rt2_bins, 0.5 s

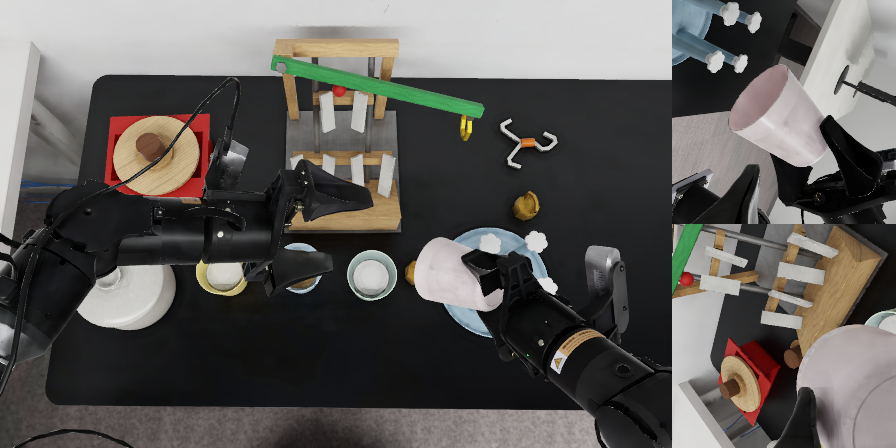R 243 -168 301, 59 34 -73, -66 -32 -68, 62. L 286 -11 374, 10 -90 -42, 37 -35 86, 100. Camera 149 -6 859, 28 -1 -96, -2 -100 0

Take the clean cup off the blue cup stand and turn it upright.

0 135 141 141 181 100 108 129 129 124 126 126 130 127 0
